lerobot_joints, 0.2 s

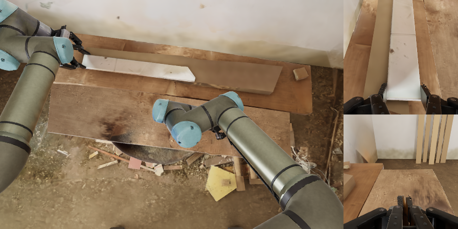R joints 116 -45 81 -83 -141 -37, 544 -210 62, -5 -89 -45, -100 6 -2, 8. L joints 88 -36 55 -107 -121 -84, 800 372 67, -6 -51 -86, -99 11 1, 55. Camera 336 25 973, 26 0 -97, 0 -100 0
{"right_j1.pos": 116.4, "right_j2.pos": -45.2, "right_j3.pos": 81.0, "right_j4.pos": -82.5, "right_j5.pos": -141.1, "right_j6.pos": -37.0, "right_grip.pos": 9, "left_j1.pos": 88.2, "left_j2.pos": -36.4, "left_j3.pos": 55.5, "left_j4.pos": -106.9, "left_j5.pos": -120.9, "left_j6.pos": -84.0, "left_grip.pos": 62}

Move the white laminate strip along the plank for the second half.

{"right_j1.pos": 116.3, "right_j2.pos": -44.6, "right_j3.pos": 80.2, "right_j4.pos": -81.7, "right_j5.pos": -140.6, "right_j6.pos": -36.2, "right_grip.pos": 0, "left_j1.pos": 88.2, "left_j2.pos": -36.4, "left_j3.pos": 55.5, "left_j4.pos": -106.9, "left_j5.pos": -120.9, "left_j6.pos": -84.0, "left_grip.pos": 16}
